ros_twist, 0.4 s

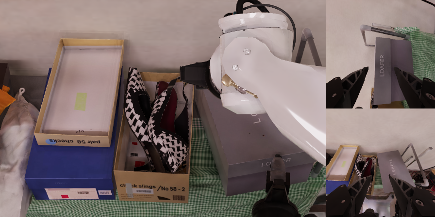R 573 -75 295, 56 0 -83, 0 -100 0, 48. L 509 -184 108, 96 -18 -23, -25 -7 -97, 63. Camera 90 22 908, 58 0 -82, 0 -100 0

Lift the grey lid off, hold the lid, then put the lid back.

right_twist: {linear: {x: 0.000, y: 0.000, z: 0.000}, angular: {x: 0.00, y: 0.00, z: 0.00}}
right_gripper: {position: 0.046}
left_twist: {linear: {x: 0.038, y: -0.005, z: -0.012}, angular: {x: 0.00, y: 0.02, z: -0.02}}
left_gripper: {position: 0.021}
